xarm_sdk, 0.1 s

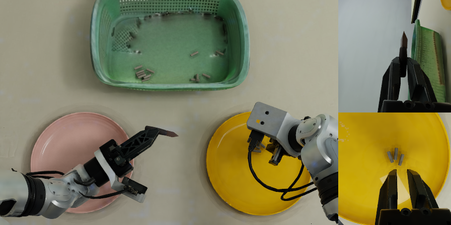R 316 -187 38, 9 29 -95, 94 -34 -1, 14. L 294 33 107, 65 -76 9, 11 -3 -99, 11. Camera 81 -18 927, 30 3 -95, 11 -99 0
right.set_servo_cartesian([315.7, -187.2, 37.6, -179.3, -17.8, 69.7])
right.set_gripper_position(142)
left.set_servo_cartesian([294.0, 33.4, 107.2, -84.9, 3.6, -139.2])
left.set_gripper_position(111)

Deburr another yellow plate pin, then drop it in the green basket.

right.set_servo_cartesian([317.6, -185.6, 34.4, -178.5, -17.8, 66.5])
right.set_gripper_position(146)
left.set_servo_cartesian([294.0, 33.3, 107.1, -84.9, 3.5, -139.2])
left.set_gripper_position(0)
